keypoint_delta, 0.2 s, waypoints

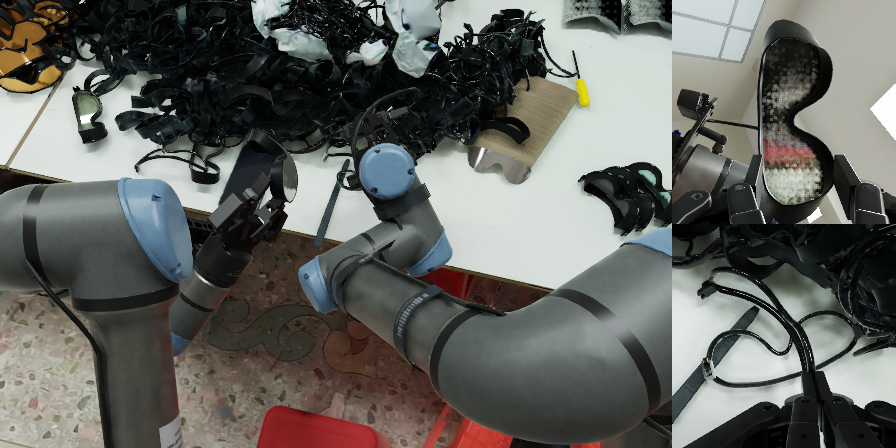R 96 920 617, 6 83 56, 93 -25 28, 3. L -80 736 467, 58 -56 59, -52 -81 -27, 49. Camera 997, 1 88 48, 100 -1 0

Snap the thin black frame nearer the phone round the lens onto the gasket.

R507494496504498501496501498 L500500500520532511479468489
